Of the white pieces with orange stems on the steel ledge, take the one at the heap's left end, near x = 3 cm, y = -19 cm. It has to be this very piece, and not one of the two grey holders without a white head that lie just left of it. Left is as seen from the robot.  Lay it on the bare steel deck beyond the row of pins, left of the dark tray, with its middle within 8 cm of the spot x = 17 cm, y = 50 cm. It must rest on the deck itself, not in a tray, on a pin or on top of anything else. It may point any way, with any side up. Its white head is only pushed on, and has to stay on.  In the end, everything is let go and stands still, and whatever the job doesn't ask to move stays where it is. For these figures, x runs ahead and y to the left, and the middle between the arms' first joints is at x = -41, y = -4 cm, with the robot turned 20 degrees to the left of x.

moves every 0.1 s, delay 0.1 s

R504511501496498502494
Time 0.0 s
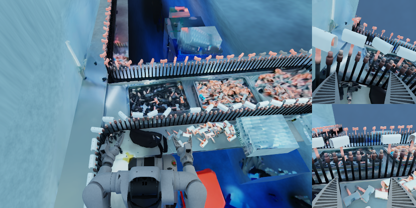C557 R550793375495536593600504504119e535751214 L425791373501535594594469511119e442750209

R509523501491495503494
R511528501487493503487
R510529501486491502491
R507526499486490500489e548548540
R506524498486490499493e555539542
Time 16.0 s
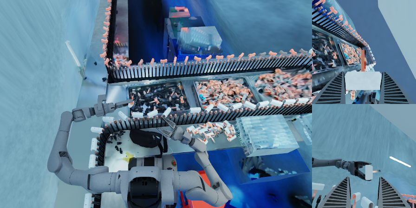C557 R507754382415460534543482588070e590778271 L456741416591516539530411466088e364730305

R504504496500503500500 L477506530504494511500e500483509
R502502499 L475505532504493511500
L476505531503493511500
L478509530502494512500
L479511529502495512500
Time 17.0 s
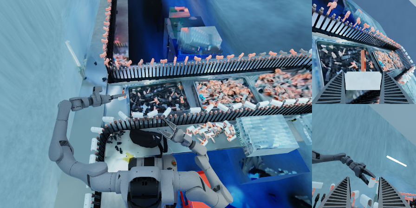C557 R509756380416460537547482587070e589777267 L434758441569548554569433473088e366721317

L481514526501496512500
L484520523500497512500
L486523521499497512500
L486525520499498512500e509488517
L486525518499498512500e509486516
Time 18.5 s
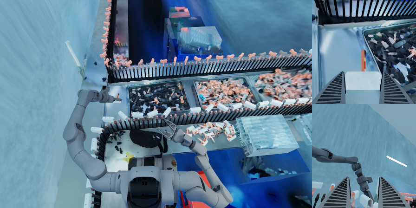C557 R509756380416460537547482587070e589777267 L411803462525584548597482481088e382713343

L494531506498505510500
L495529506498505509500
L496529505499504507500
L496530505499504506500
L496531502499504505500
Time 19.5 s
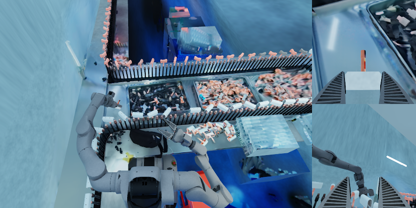C557 R509756380416460537547482587070e589777267 L407829463513590541596499473088e396718352

L498512499
L498510500
L497508500
L497507500
L498507500
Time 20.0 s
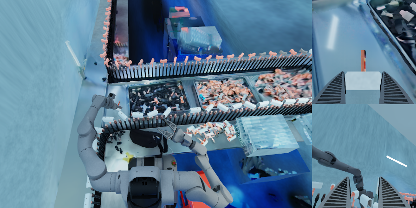C557 R509756380416460537547482587070e589777267 L407834463513590541596499473088e396720353

L498507500
L498506500
L498504500
L498502501
L498501501
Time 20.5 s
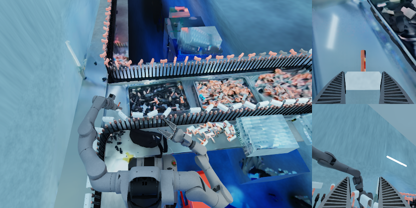C557 R509756380416460537547482587070e589777267 L407836462513590541596499473088e397721353

hold
hold
hold
hold
hold
hold
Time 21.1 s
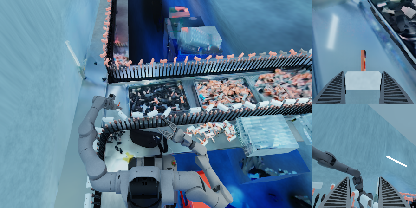C557 R509756380416460537547482587070e589777267 L407837462512590541596499473088e397721353

L500501500
L500503500
L500504500
L500505500
L501505500
L501505499
L501506498
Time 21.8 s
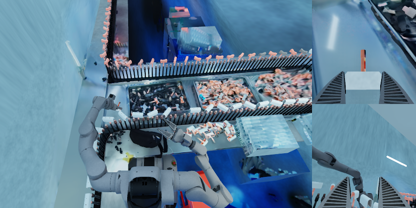C557 R509756380416460537547482587070e589777267 L406837463512590542596500472088e398722353

L500500500
L500500500500500500500
L500499499
hold
L500500499500499499519
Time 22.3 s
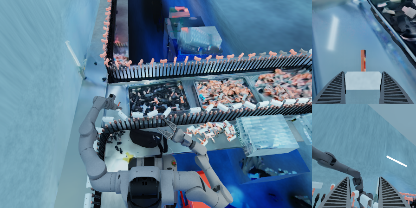C557 R509756380416460537547482587070e589777267 L406837464512590543596500472088e398722353

L501501499500499499519
L501501499499499500512
hold
L501498501
hold
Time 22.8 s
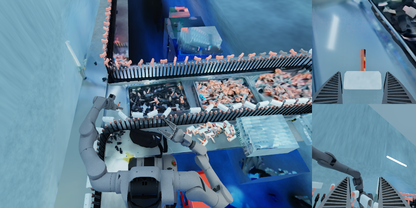C557 R509756380416460537547482587070e589777267 L407838463512590542596500473105e398722353

hold
L499490497500500500507
L498479495500500500507
L496463494
L494454492
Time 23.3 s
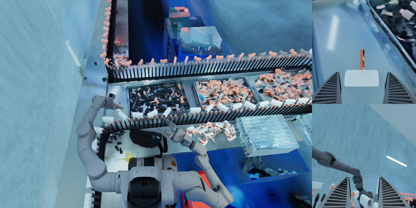C557 R509756380416460537547482587070e589777267 L407832462512590542596500472110e394720351

L493450491
L493451491
L495470495
L497489499
hold
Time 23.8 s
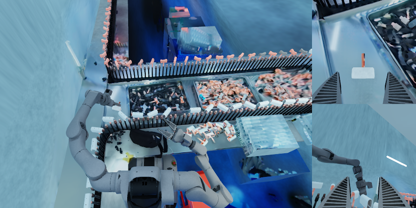C557 R509756380416460537547482587070e589777267 L405814458512590542596500472111e385713345

hold
hold
hold
hold
hold
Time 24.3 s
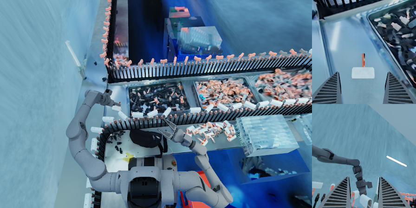C557 R509756380416460537547482587070e589777267 L405813458512590542596500473111e385713345

hold
hold
hold
hold
hold
